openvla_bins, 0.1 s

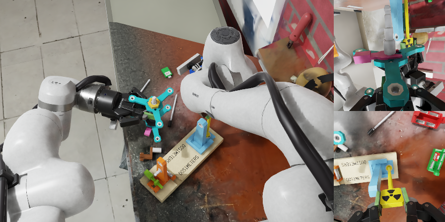R 135 -1 1188, 0 51 86, 69 -62 37, 41. L -40 5 1150, 96 23 -14, 27 -82 50, 22. Camera 1208, 0 -51 -86

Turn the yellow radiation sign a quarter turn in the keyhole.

128 128 128 128 128 128 169 128 128 128 128 128 128 1
